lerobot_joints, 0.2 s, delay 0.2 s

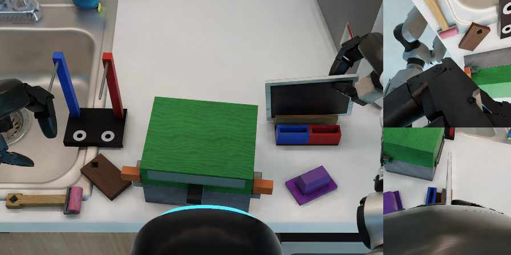R joints -66 -37 16 62 -18 5 30, 447 -195 114, 5 76 -65, 99 7 15, 5, tips -42 80 117, -35 92 113, -61 44 48. L joints -29 67 1 3 4 9 -59, 296 231 150, -27 -59 -76, 91 -41 -1, 42, tips 41 61 123, 43 110 118, 60 45 48. Camera -114 -2 757, 59 3 -81, 4 -100 -2
{"right_j1.pos": -65.9, "right_j2.pos": -37.5, "right_j3.pos": 15.7, "right_j4.pos": 62.4, "right_j5.pos": -18.2, "right_j6.pos": 4.9, "right_j7.pos": 29.7, "right_grip.pos": 5, "right_thumb_x.pos": -41.8, "right_thumb_y.pos": 79.8, "right_thumb_z.pos": 117.3, "right_index_x.pos": -34.7, "right_index_y.pos": 92.0, "right_index_z.pos": 113.0, "right_middle_x.pos": -60.8, "right_middle_y.pos": 44.4, "right_middle_z.pos": 48.5, "left_j1.pos": -28.9, "left_j2.pos": 66.9, "left_j3.pos": 1.4, "left_j4.pos": 2.6, "left_j5.pos": 4.3, "left_j6.pos": 8.6, "left_j7.pos": -59.4, "left_grip.pos": 43, "left_thumb_x.pos": 40.5, "left_thumb_y.pos": 61.0, "left_thumb_z.pos": 123.2, "left_index_x.pos": 42.7, "left_index_y.pos": 110.2, "left_index_z.pos": 117.9, "left_middle_x.pos": 60.4, "left_middle_y.pos": 44.8, "left_middle_z.pos": 47.5}

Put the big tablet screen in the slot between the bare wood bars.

{"right_j1.pos": -64.7, "right_j2.pos": -37.4, "right_j3.pos": 15.6, "right_j4.pos": 64.4, "right_j5.pos": -18.5, "right_j6.pos": 1.8, "right_j7.pos": 27.4, "right_grip.pos": 0, "right_thumb_x.pos": -41.9, "right_thumb_y.pos": 79.5, "right_thumb_z.pos": 117.3, "right_index_x.pos": -34.7, "right_index_y.pos": 92.0, "right_index_z.pos": 113.0, "right_middle_x.pos": -60.8, "right_middle_y.pos": 44.4, "right_middle_z.pos": 48.5, "left_j1.pos": -28.9, "left_j2.pos": 66.9, "left_j3.pos": 1.4, "left_j4.pos": 2.6, "left_j5.pos": 4.3, "left_j6.pos": 8.6, "left_j7.pos": -59.4, "left_grip.pos": 48, "left_thumb_x.pos": 40.5, "left_thumb_y.pos": 61.3, "left_thumb_z.pos": 123.2, "left_index_x.pos": 42.6, "left_index_y.pos": 109.9, "left_index_z.pos": 117.9, "left_middle_x.pos": 60.4, "left_middle_y.pos": 44.8, "left_middle_z.pos": 47.5}
